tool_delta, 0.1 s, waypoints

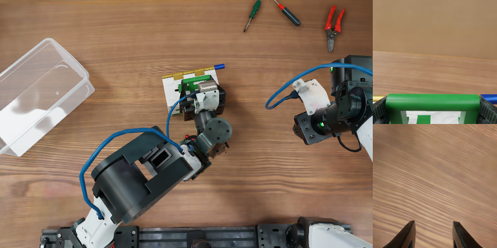R 278 639 196, -7 98 16, 92 1 39, 32. L 28 665 327, -20 4 98, 98 1 20, 70. Camera 786, 0 95 31, 100 0 0

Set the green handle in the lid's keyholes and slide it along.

R500500500499500500501 L498500500501500501493
